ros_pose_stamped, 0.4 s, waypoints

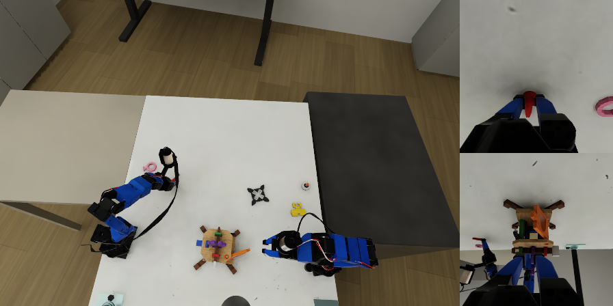R -6 -128 143, 0 74 -67, -100 0 0, 15. L 209 204 14, 37 -19 -91, 40 91 -2, 15. Camera -90 -19 824, 47 2 -88, 8 -100 2
right_pose: {position: {x: -0.0063, y: -0.1278, z: 0.1431}, orientation: {x: -0.645, y: 0.648, z: 0.286, w: 0.286}}
right_gripper: {position: 0.0145}
left_pose: {position: {x: 0.2095, y: 0.2043, z: 0.0142}, orientation: {x: 0.200, y: 0.957, z: -0.055, w: 0.205}}
left_gripper: {position: 0.0154}

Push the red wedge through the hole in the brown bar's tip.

right_pose: {position: {x: -0.0063, y: -0.1279, z: 0.1445}, orientation: {x: -0.644, y: 0.647, z: 0.289, w: 0.288}}
left_pose: {position: {x: 0.2090, y: 0.1997, z: 0.0291}, orientation: {x: 0.200, y: 0.960, z: -0.050, w: 0.189}}
left_gripper: {position: 0.0000}
